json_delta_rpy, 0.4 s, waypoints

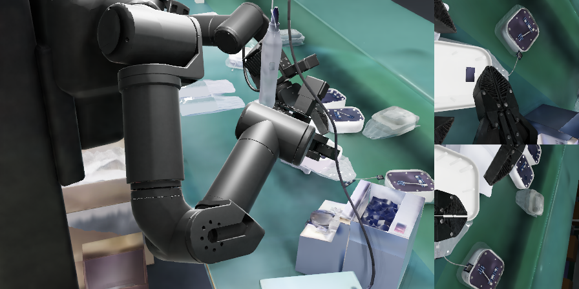R 450 -222 104, 81 14 -57, 18 -98 1, 3. L 442 -167 93, 12 -68 -72, -98 -18 0, 107. Camera -357 -933 754, 48 71 -51, 83 -56 0

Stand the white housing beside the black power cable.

{"right": {"position": {"x": 0.6, "y": 1.0, "z": 1.8}, "rotation": {"roll": 0.7, "pitch": -0.4, "yaw": -0.2}, "grip": 0.00}, "left": {"position": {"x": -1.8, "y": 7.8, "z": 8.0}, "rotation": {"roll": 0.2, "pitch": 0.1, "yaw": 0.4}, "grip": 0.98}}
